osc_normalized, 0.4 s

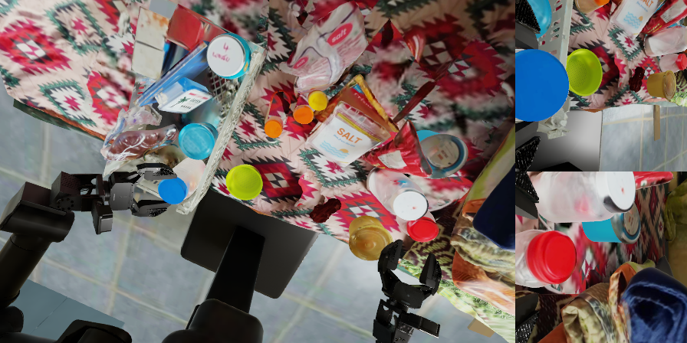R 323 -384 117, 84 0 -54, 0 -100 0, 82. L 195 277 164, 7 -76 -65, -100 -8 -1, 76. Camera 610 91 797, -39 0 -92, 37 -91 -16

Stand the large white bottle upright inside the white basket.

[0.000, 0.000, 0.000, 0.000, 0.000, 0.000, -1.00, 0.006, -0.004, -0.001, -0.002, 0.001, 0.000, -1.00]
